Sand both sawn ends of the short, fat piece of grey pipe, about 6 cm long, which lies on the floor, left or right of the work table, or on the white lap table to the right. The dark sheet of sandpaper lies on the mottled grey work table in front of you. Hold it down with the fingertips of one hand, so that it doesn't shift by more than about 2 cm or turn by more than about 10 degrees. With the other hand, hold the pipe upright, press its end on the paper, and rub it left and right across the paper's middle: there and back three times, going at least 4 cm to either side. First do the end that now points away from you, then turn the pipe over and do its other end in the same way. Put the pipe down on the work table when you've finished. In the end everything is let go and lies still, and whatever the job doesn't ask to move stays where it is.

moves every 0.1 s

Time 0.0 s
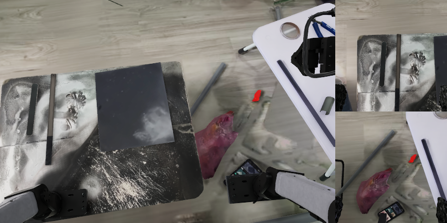C574 R583608312493589545599502511094 L405606302497588547600499509094

R504504499501501500500 L503504501501503499500
R509508498502503500500 L507508501502506499500
R521518495505506500483 L517518502504514497495
R531522492509509499483 L526522504509522495495
R542528490514512499477 L537528506514531493493
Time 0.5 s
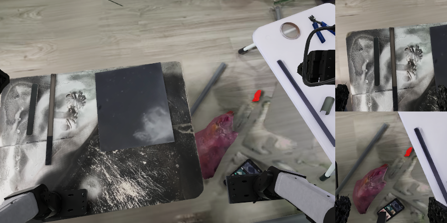C574 R592618308498590544600502500074 L409616301506589545600495498088

R548532493517512499485 L544531510518538491495
R553536497519513498486 L549534514521543490492
R554536501521512497492 L551534517523546489495
R555535504522511495495 L552532517524547488493
R557532505523510494500 L553530517525547488495
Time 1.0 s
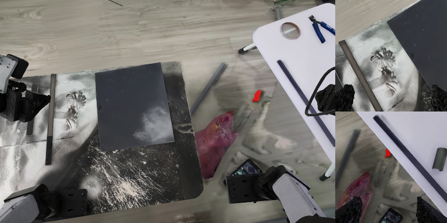C574 R613641300510584553596505472056 L425637302540580544586484451077

R559530505523510493500 L554531516525548487492
R561529505523511492500 L556536515524548487495
R560531508522510492500 L552536512523546486494
R559532509520509491500 L550534510522543486500
R552528515518507491500 L543529508521537487500
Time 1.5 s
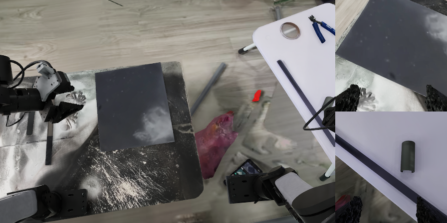C574 R634664295524575561588510453056 L443657306571566526546485412067

R546524520517505490500 L538527505519533488500
R535516524515503490500 L530520502516526489500
R527512525512501491500 L524515501513520490500
R519502522510500492500 L517504501510513491500
R514497519509499493500 L513498500507509492500
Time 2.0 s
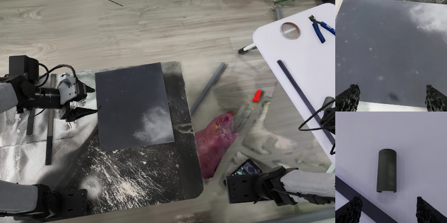C574 R644676300531569566586510449056 L451667307580559514520496402067

R508493514507499495500 L510494499504506493500
R504494510505499497500 L509493498502505494500
R501495508504499499500 L509493498501504494500
R499497506503499500500 L509493498500503494500
R498498506503498500500 L508493498500502494500
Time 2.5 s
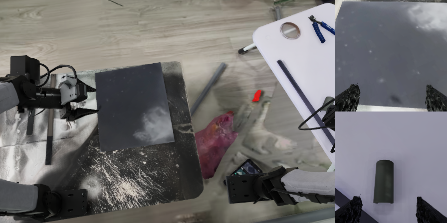C574 R646675301534566568586509449056 L451667308580558514518499402067

R498498505503498500500 L508493498499502494500
R498498505503498500500 L508493498499502494500
R497499505503498500500 L508493497499502494500
R497499505502498500500 L508493497499502494500
R497499505 L508493497499502494500
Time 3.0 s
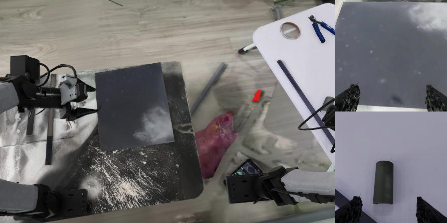C574 R646675302534565568586508449056 L451667308580558514518500402067

R497499505 L508493497499502494500
R497499505 L508493497498502494500
R497499505 L507494497498502495500
R497499505 L506495497498502495500
R498499505 L505495497498502495500
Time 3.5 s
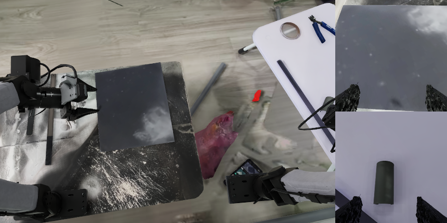C574 R646675302534565568586508450056 L452667308581556514517500401067

R498499504 L505495497498501496500
R498499503 L505495498498501496500
R498498503 L505495498498501496500
R498498503 L505495498498501496500
R498498503 L505495498498501496500
R498498503 L505495498498501496500
R498498503 L504495498498501497500
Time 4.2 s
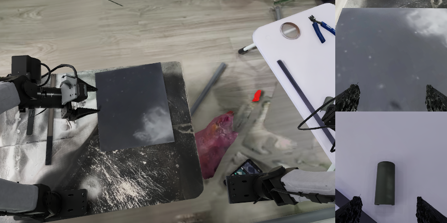C574 R645675302533565568586508450056 L453666308583555513516500401067

R499498503 L503497498
R499499502 L501498497
L501499496
L501500496
L500500496
L500500496
R502504504501501500500 L500500496
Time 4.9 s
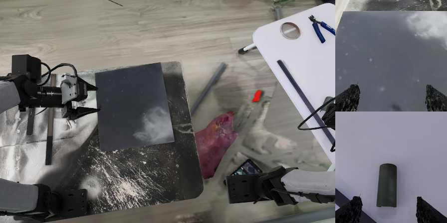C574 R645675303533564570587509451056 L453666308583554513516500401067

R505507508 L500500497
R511512516501503498500 L500500497
R519513521502505494500 L500500497
R521514519501505493500 L500500497
R523513514501505493500 L500500497
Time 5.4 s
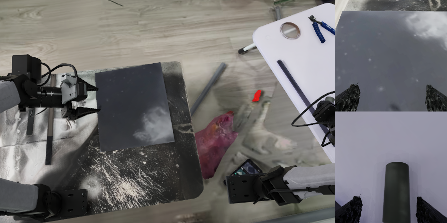C574 R644684308531565569586511451056 L453666308583554513516499401067

R522508509501505493500 L500500497
R520505507501504494500 L500500498
R516503505500504495500
R512504502499504497500
R503510497497503502500
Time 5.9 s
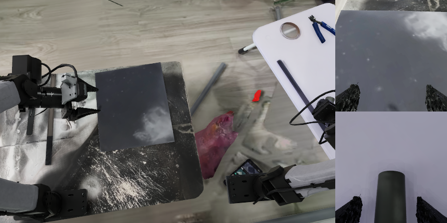C574 R647687311534562571586509450056 L453666307583554512516498401067

R494516492495501505500
R494516492495501506460
R494516492495501506460
R494515492495501506465
R494515492495501505474
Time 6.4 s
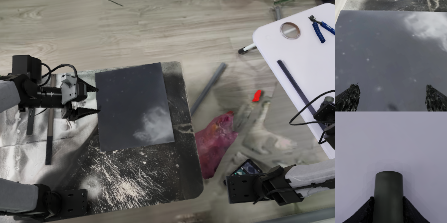C574 R647687311534562571586509450027 L453666307584554512516498401067

R494515492495501505474
R494515492495501505474
R495511491494502506490
R496507489494502506490
R491496484492501508490
R487483480490500509490
R478472477488502511490
R475464477488505510490
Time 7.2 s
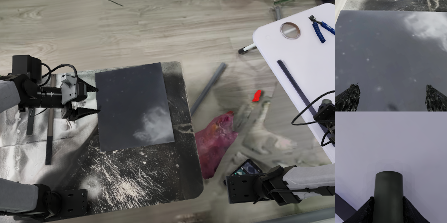C574 R642682307528570566585513449027 L453666307584554512516498401067

R460471475483508510490
R444483472477512512490
R432488476475513513490
R429489476475515513490
R429488477476516513490
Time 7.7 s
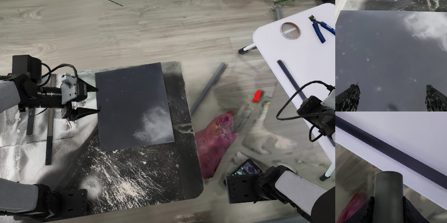C574 R615673304519585549582513445028 L453666307584554512516498401067

R432483480477517512490
R434481483478517510490
R434482483478517509490
R432484483478516510490
R430486484477515511490
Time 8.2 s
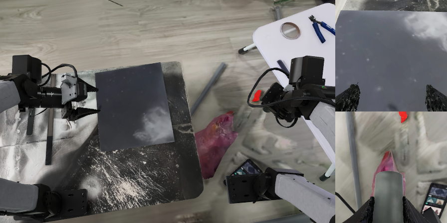C574 R582667305505596526578513439028 L453666307584554512516498401067

R428485484476514512490 L501501499
R425483486476513513490 L501503499
R423482486476513513490 L503511499
R423483485475512513490 L506518499500498500500
R423482485475512513490 L507527498
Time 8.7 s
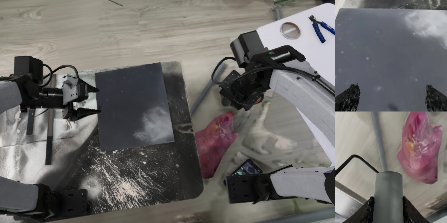C574 R547663306488599502572510432028 L454668307584554512516497401067

R424482485475511512490 L507531496499498501500
R424481485474511512490 L504530499
R423481485474510512490 L502527500
R424482487474509512490 L501523500501498501500
R424482489475507512490 L501520498
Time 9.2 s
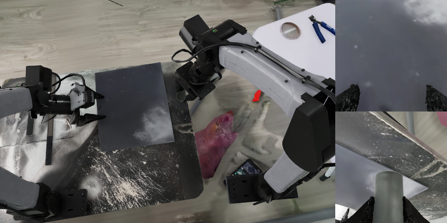C574 R513659307469593480566506425028 L455678306584553511516495401067

R431490493479506513490 L500516498500499502500
R437497497482505513490 L499513498500499503500
R455512498485504512490 L498514497499499505500
R464522504489504511490 L496516496498499507500
R479525502492503508490 L495519495498499508500
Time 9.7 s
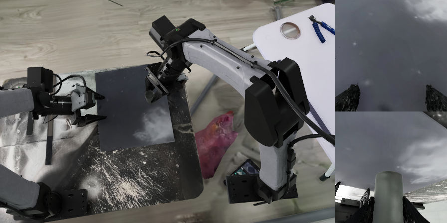C574 R491665308454582466563503422028 L455679306584553511516495401067

R488523500494502505490 L493522493497499510500
R497520496495501501490 L492523493497500511500
R503519494495501498490 L492525492497500511500
R508518493496501495490 L492524492496499511500
R511516493496501493490 L492524492496499511500
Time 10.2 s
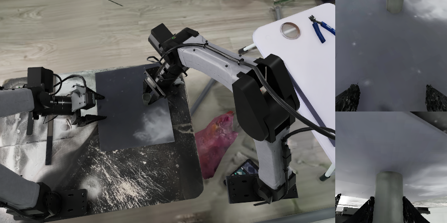C574 R490672309452580465562503421028 L455679306584553511516496401067

R511513495497500493490 L492524492495499511500
R512512495497500492490 L492524492495499511500
R512512495497500492490 L492524492495499511500
R512512495497500492490 L492524492495499511500
R512512495497500492490 L492524492495498511500
R512512495497500492490 L492523492495498511500
R511511495497500493490 L492524492495498511500
R511511495497500493490 L492524492495498511500
R511510495497500493490 L492524492495498511500
R511510495497500493490 L492524492495498511500
R510509491496500492490 L492524492495498511500
R509508487494500490490 L492523492495498511500
R495507487495500492490 L492523492495498511500
R481506488495501493490 L492524492495498511500
R470507486496500493490 L492524492495498511500
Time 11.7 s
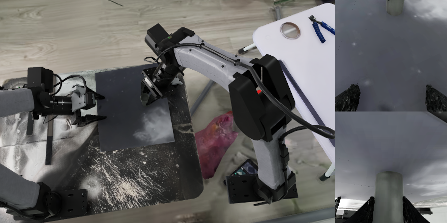C574 R487672308454581464561499421028 L455679306584553511515497401067

R462509486496500494490 L492524492495498511500
R460510487497500494490 L492524492495498511500
R461511488497501494490 L492524492495498511500
R461511489498500495490 L492524492495498511500
R460512490500499496490 L492524492495498511500
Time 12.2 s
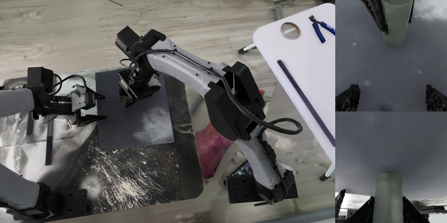C574 R470672306456582463561497421027 L455679306584553511515497401067

R473512491499499496490 L492523492495498511500
R485512493499500496490 L492523492495498511500
R517515501500500495490 L492523492495498511500
R541517508503499494490 L492523492495498511500
R555516507502498495490 L492523492495498511500
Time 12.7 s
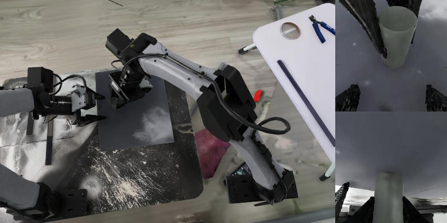C574 R466673305453580463563501422027 L455679306584553511515497401067

R567514504501498492490 L492523492495498511500
R574514505500499490490 L492523492495498511500
R574513505501499489490 L492523492495498511500
R571513504501500488490 L492524492495498511500
R569512502500500487490 L492524492495498511500
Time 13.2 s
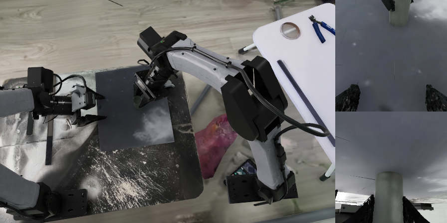C574 R484673307450578461563502422027 L455679306584553511515497401067

R557512501500500487490 L492523492495498511500
R547512499500500486490 L492523492495498511500
R511507498501501491490 L492524492495498511500
R480503498501502495490 L492523492495498511500
R467504497501502494490 L492523492494498511500
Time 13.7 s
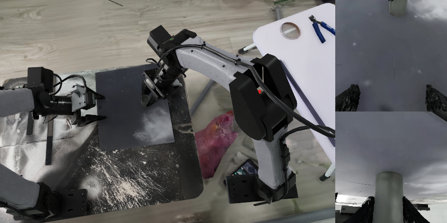C574 R487673308451579462562501421027 L455679306584553511515497401067

R456505496501502495490 L492524492494498511500
R457507491499501493490 L492524492494498511500
R463509487496501491490 L492523492495498511500
R464510489497501491490 L492523492495498511500
R467510490498500492490 L492523492495498511500
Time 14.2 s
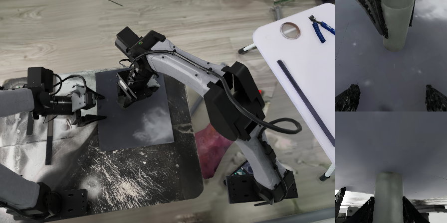C574 R469673306454581463562499422027 L455679306584553511515497401067

R478511492499500493490 L492523492494498511500
R489511493499501494490 L492523492494498511500
R519514501501500493490 L492523492494498511500
R542517508503499493490 L492523492495498511500
R557516507502499493490 L492523492495498511500
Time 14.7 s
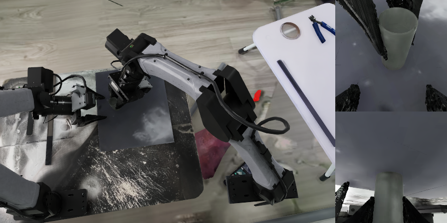C574 R465673305453580463563501422027 L455679306584553511515497401067

R569514504501499491490 L492523492494498511500
R574514506500499489490 L492523492494498511500
R574513506502499489490 L492523492494498511500
R571513504501499489490 L492523492494498511500
R575513502500501486490 L491524492494498511500
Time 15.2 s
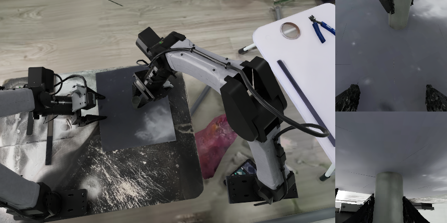C574 R483672307449577462563502422027 L456679306584553511515497401067

R562512501500501486490 L491524492494498511500
R549512498500500486490 L491523492494498511500
R509507498501500490490 L491523492494498511500
R478503498501501495490 L491523492495498511500
R465503497501502494490 L491523492494498511500
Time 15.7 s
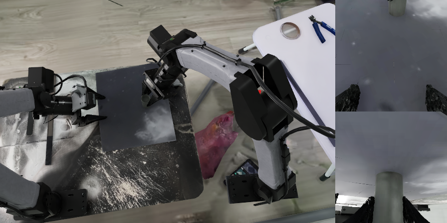C574 R487673308451579463561501421027 L456679306584553511515497401067

R455505496500501495490 L491523492494498511500
R457507491499501493490 L491523492494498511500
R463509487496501491490 L491523492494498511500
R467510488497501491490 L491523492494498511500
R468511490498501492490 L491523492494498511500
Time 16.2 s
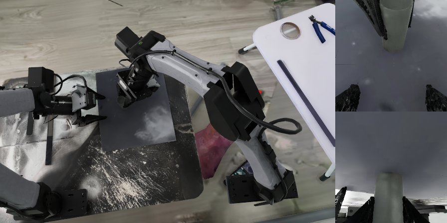C574 R469673306454581463562499422027 L456679306584553511515497401067

R479511492499500493490 L491523492494498511500
R488511493499500494490 L491523492494498511500
R518514501501500493490 L491523492494498511500
R540517508503499494490 L491523492495498511500
R554515506502498495490 L491523492495498511500
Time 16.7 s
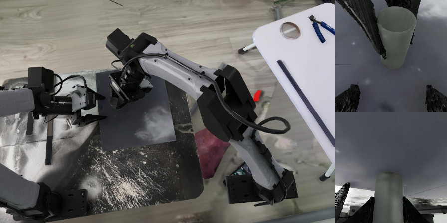C574 R466673305453580463563501422027 L456679306584553511515497401067

R566514504501498492490 L491523492494498511500
R573514505500499490490 L491523492494498511500
R574513505501499489490 L491523492494498511500
R572512503501500488490 L491523492494498511500
R572512502500501487490 L490523492494498511500
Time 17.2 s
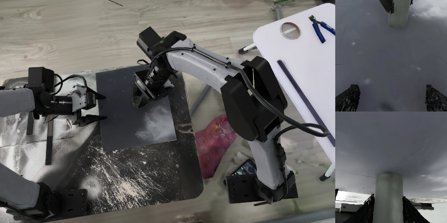C574 R484673307450577462563502422027 L456679306584553511515497401067

R559512501500500486490 L490523492494498511500
R547512499500500486490 L490523492494498511500
R528512497501500488490 L490523492494498511500
R517513496501501489490 L490523492494498511500
R517512497501501489490 L490523492494498511500
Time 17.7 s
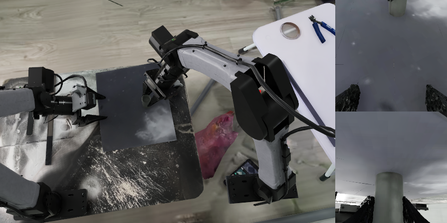C574 R489673308450577462562502422027 L456679306584553511515497401067

R517512497501501489490 L490523492494498511500
R518512499501501489490 L490523492494498511500
R518512498501501489490 L490523492494498511500
R518512499501501489490 L490523492494498511500
R518512499501501489490 L490523492494498511500
R518512499501501489490 L490523492494498511500
R518512499501501489490 L490523492494498511500
R525506498500502485490 L490523492494498511500
R533500498499504480490 L490523492494498511500
R541500498499502481490 L490523492494498511500
R548501496500500483490 L490523492494498511500
R546501496500500485490 L490523492494498511500
R542501496500500486490 L490523492494498511500
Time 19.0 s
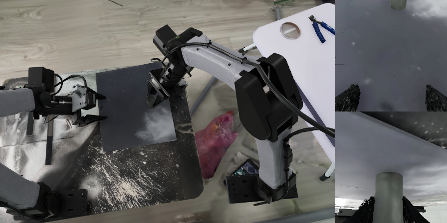C574 R494673308453580462562499421027 L456679306584553511514498401067

R505497498501501492490 L490523492494498511500
R471492500502503498490 L490523492494497511500
R457492500502503498490 L490523492494497511500
R447493499 L490523492494497511500
R450494496499502499490 L490523492494498511500
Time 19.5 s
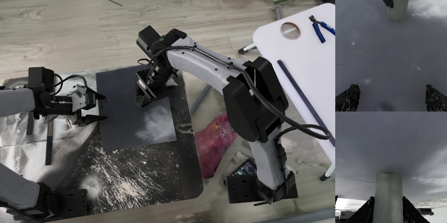C574 R482672307456582464562498421027 L456679306584553511514498401067

R454494496498503498490 L490523492494497511500
R457494497499502499490 L490523492494497511500
R460494496 L490523492494497511500
R473494496499501499490 L490523492494498511500
R484494497 L490523492494497511500
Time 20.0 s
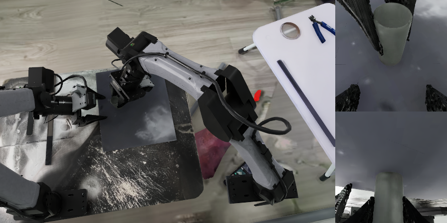C574 R465673306455582465562500421027 L456679306584553511514498401067

R502497500498502497490 L490523492494497511500
R511500504498502496490 L490523492494497511500
R511500504499502497490 L490523492494497511500
R510500501499501497490 L490523492494497511500
R510500501499501497490 L490523492494497511500
R510500501499501497490 L490523492494497511500
R510500501499501497490 L490523492494497511500
R510500501499501497490 L490523492494497511500
R509499501499501497490 L490523492494497511500
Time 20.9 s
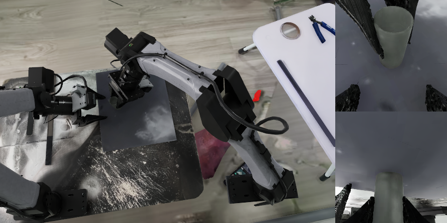C574 R465673306455582464561499421027 L456679306584553511514498401067

R509499501499501497490 L490523492494497511500
R508499501499501497490 L490523492494498511500
R508499501499501497490 L490523492494497511500
R508499500 L490523492494497511500
R508499500 L490523492494497511500
R508499500 L490523492494498511500
R507499500 L490523492494497511500
R508499500 L490523492494497511500
R508499500 L490523492494498511500
R507499500 L490523492494497511500
R507499500 L490523492494497511500
R507499500 L490523492494497511500
R507499500 L490523492494497511500
R508499500 L490523492494497511500
R507499500 L490523492494497511500
R508499500 L490523492494497511500
R507499500 L490523492494497511500
R507499500 L490523492494497511500
R510496503501499500490 L490523492494497511500
R513493506502498504490 L490523492494497511500
R528496506502498501490 L490523492494497511500
